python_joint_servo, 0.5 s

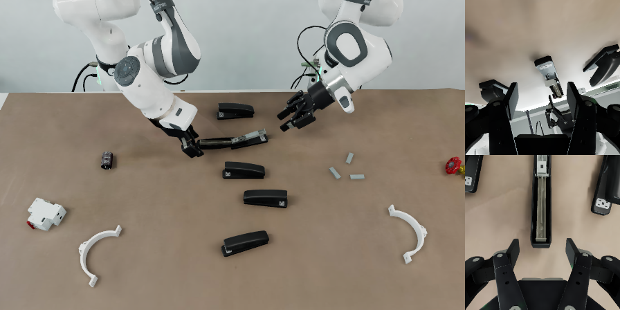R joints 10 2 20 -141 40 145 -106, 398 -106 41, -10 40 -91, 97 24 0, 66. L joints -26 -18 -3 -165 -98 141 -22, 330 149 61, 19 -75 -63, 96 1 27, 58. Camera 1038 -34 891, -58 3 -81, 3 100 2
right.servo_j([0.181, 0.036, 0.343, -2.467, 0.697, 2.537, -1.842])
right.gripper.move(0.066)
left.servo_j([-0.446, -0.306, -0.059, -2.885, -1.716, 2.466, -0.380])
left.gripper.move(0.058)

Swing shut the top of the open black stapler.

left.servo_j([-0.449, -0.073, -0.007, -2.814, -1.931, 2.301, -0.441])
